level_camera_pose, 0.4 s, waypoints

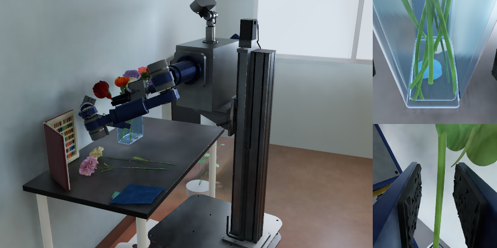R -366 607 1994, -95 31 -6, -19 -41 89, 22. L -337 733 1992, 41 45 80, 89 -1 -45, 85. Base. Camera 844, 0 34 94, 100 0 0
R408652749405531494481459589022 L416683748541545580589499455085 B500500500

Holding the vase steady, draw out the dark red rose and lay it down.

R405653748405531494481459589022 L418686753540545580589499455086
